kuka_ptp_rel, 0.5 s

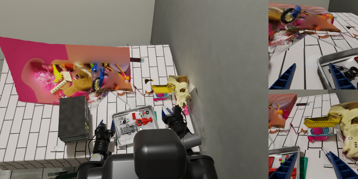R joints 16 -17 9 -137 170 -52 102, 381 -184 164, 82 18 -54, 12 -98 -14, 64. L joints 28 24 -20 -114 -72 9 1, 347 212 93, 94 -12 -31, -11 -99 6, 63. Camera 8 44 1285, 43 -2 -90, -5 -100 0

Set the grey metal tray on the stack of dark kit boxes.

R: PTP_REL {A1 3.34, A2 -0.68, A3 1.32, A4 1.57, A5 -2.49, A6 4.21, A7 -0.27}
R: GRIP(50.5)
L: PTP_REL {A1 -4.34, A2 6.55, A3 -6.69, A4 -1.87, A5 12.01, A6 10.45, A7 4.63}
L: GRIP(50.7)
